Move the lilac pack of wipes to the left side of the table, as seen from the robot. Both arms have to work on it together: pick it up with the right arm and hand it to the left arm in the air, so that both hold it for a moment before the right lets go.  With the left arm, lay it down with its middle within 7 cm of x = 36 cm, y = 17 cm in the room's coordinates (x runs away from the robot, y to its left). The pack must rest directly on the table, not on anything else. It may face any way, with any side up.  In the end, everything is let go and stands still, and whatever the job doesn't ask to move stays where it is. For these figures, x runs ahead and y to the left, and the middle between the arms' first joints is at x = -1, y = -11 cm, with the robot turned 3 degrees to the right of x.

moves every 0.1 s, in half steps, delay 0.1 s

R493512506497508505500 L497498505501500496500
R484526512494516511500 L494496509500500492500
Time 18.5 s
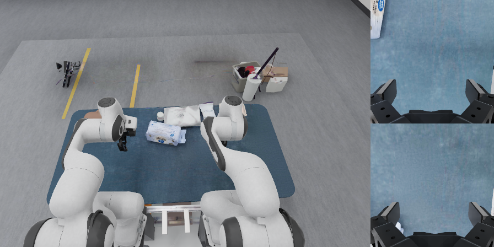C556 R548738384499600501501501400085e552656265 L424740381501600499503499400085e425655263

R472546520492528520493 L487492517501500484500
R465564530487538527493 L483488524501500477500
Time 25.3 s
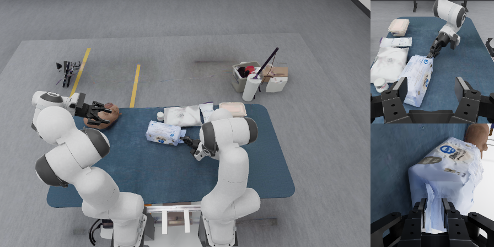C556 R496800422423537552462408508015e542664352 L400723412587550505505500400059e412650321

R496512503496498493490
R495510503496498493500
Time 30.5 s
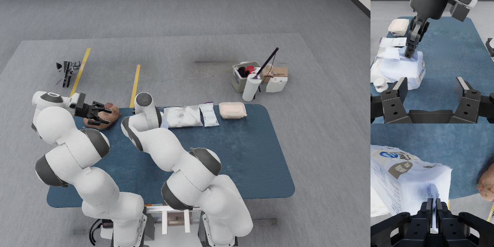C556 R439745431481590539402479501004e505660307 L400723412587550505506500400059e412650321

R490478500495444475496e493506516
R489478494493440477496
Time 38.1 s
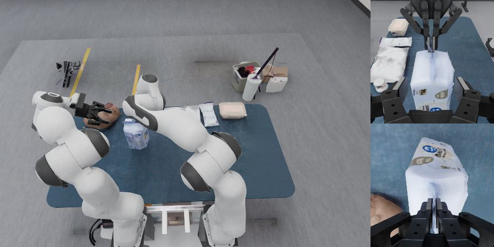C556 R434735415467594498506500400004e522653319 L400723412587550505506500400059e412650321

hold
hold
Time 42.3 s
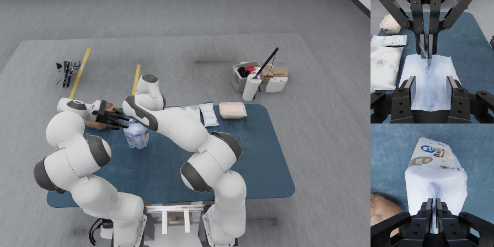C556 R434735414466594498506500400004e522653319 L421737412586551503504500400039e415649315

L510498508501496496461
L508496509501496496465
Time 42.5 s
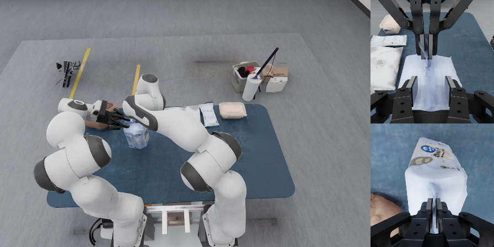C556 R434735414466594498506500400004e522653319 L422737412586551503504500400030e415649315

L504496509502496498475
L504494509502496498484
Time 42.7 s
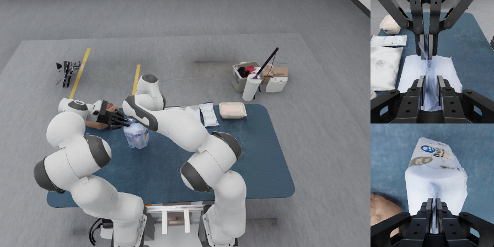C556 R434735414466594498506500400004e522653319 L422737412586551504505500400011e415649315

R501500504 L507494503499500496494
R501500504 L506494501
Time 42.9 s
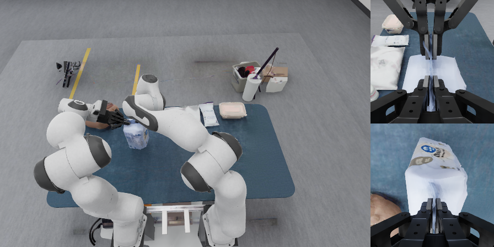C556 R434735414466594498506500400004e522653319 L422737413586551505506500400004e415649315

R501500504 L506496501
L506496501
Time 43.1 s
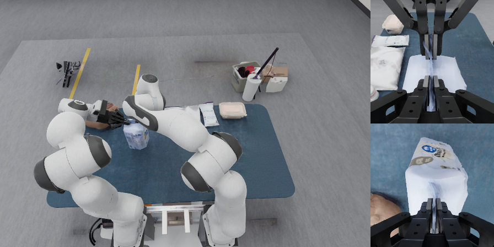C556 R434735414466594498506500400004e522653319 L422737413586551505506500400004e415649315

L504496499
L504496499
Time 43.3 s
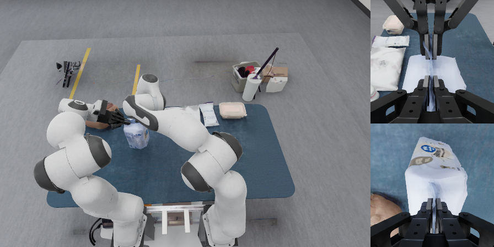C556 R435735414466594498506500400004e523653319 L422737413586551505506500400004e415649315

R498504500 L504498497
R498504500 L504498497
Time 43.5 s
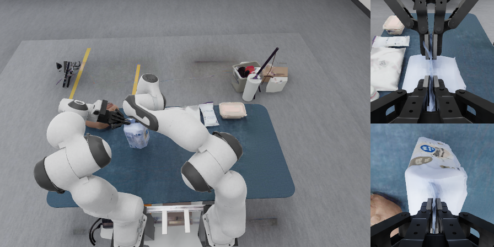C556 R435734414466594498506500400004e523653319 L422737413586551505506500400004e415649315

R498504500 L504498497
R498504500 L502498498
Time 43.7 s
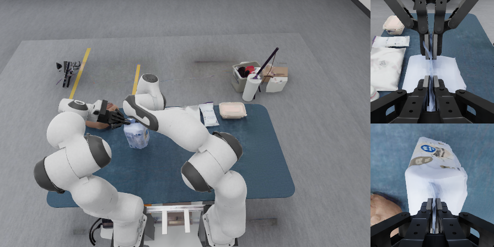C556 R435735414466594498506500400004e523653319 L422737413586551505506500400004e415649315

R498504500 L502498498
R498502500 L502496498
L502496498
L502496498
R496502501 L502496498
L502496498
L502496498
L502496498
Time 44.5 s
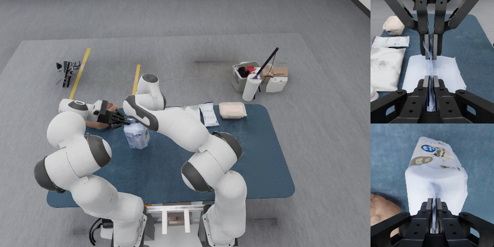C556 R435735414466594498506500400004e523653319 L423737413586550505506500400004e415649315

L502496500
L502496500
L502496500
R496502503500500500535 L502496500
R496502503500500500535 L502496500
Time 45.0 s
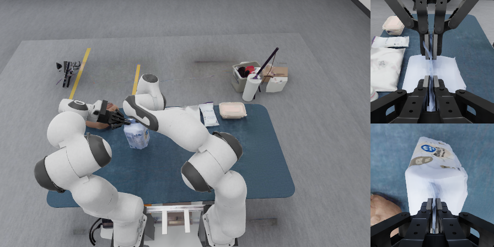C556 R435735414466594498506500400005e523653319 L423737413586550505506499400004e415649316

R496502503500500500532
R498500502500500500523 L488504509503496505496
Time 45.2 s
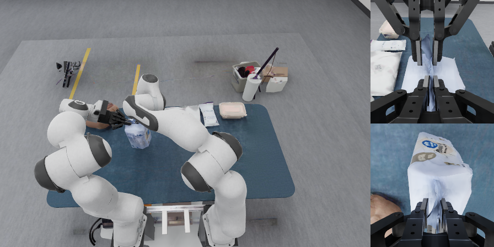C556 R434735414466594498506500400020e522653319 L425736412588548503504498400004e415649316

R501500504500500500514 L482506510504494507496
R502498502500500502505 L482506510503494505496
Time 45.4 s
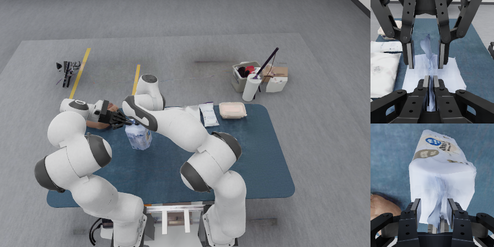C556 R434735414467594498506500400036e522653319 L425736412588548502503498400004e415649316

R502498502 L484506510503494505496
R504498501 L487506507503496505496
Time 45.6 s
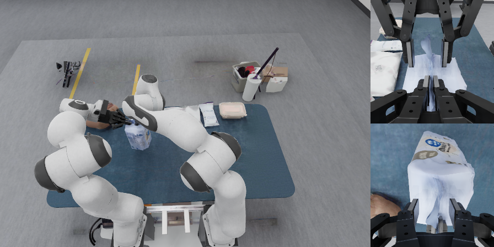C556 R434735414466594498506500400039e522653319 L424736412587548503504499400004e415649316

R504498501 L493504504
R504500501
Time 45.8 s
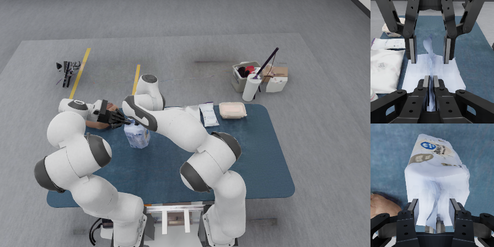C556 R434735415466594498506500400039e522653319 L423736413587550505506500400004e415649315

L501502496
L503502495
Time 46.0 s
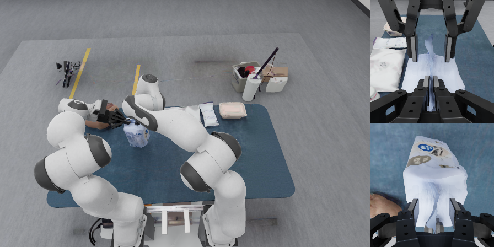C556 R434735415466594498505500400039e522653319 L423736414586550506506500400004e415649315

L503502495
R520484498 L479506488498502511496
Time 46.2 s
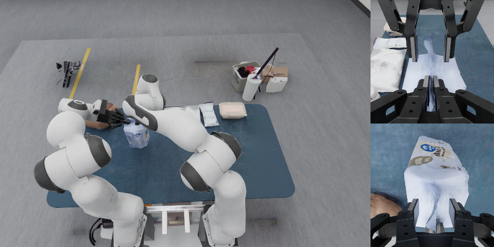C556 R434735415466594498505500400039e522653319 L423736414586550506506500400004e415649315

R538468498 L457508482498502519496
R567462496500498500508 L444512469498500529496
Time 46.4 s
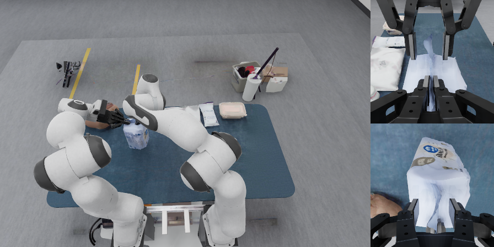C556 R435734415466594499505501400039e522653319 L421737413585552505506500400004e415649315

R590462491498498498508 L441510461497498533496
R596468482496498499505 L448508456497498533496
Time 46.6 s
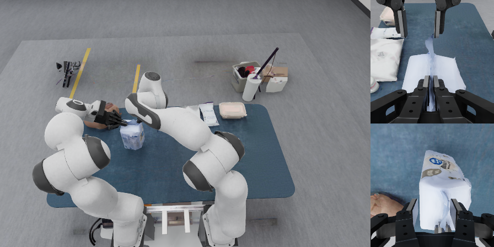C556 R438732417466594500505502400044e525652319 L417739411581559504505501400004e414648313

R601478475494498499504 L465512448497498533496
R602484470494500499500 L477518439497496533496
